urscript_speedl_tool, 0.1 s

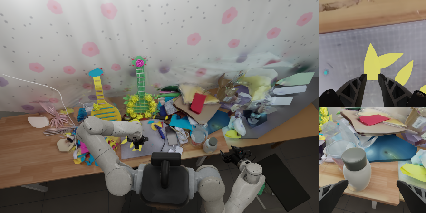R 432 1176 396, -29 58 76, 94 0 35, 82. L -165 1289 484, 0 100 0, -100 0 -2, 19. Camera 1331, -1 85 53, 100 1 0

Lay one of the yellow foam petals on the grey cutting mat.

speedl(in_tool([0.000, 0.000, 0.000, 0.00, 0.00, 0.00]), a=5) # right
rq_move(0) # right
speedl(in_tool([0.056, -0.040, 0.027, 0.00, 0.02, -1.65]), a=5) # left
rq_move(209) # left
